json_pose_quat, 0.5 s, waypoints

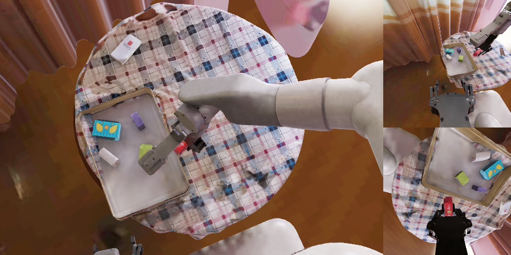R 430 -19 93, 3 12 -99, 92 39 8, 23. L 257 214 194, 80 -13 -58, -17 -99 -1, 70. Camera 146 89 1277, 25 -11 -96, -40 -92 0
{"right": {"position": [0.430, -0.019, 0.093], "rotation": [0.020, -0.549, -0.833, -0.060], "gripper": 0.023}, "left": {"position": [0.257, 0.214, 0.194], "rotation": [0.033, 0.885, -0.079, 0.458], "gripper": 0.070}}

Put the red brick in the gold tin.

{"right": {"position": [0.409, 0.043, 0.102], "rotation": [0.034, -0.498, -0.864, -0.071], "gripper": 0.009}}
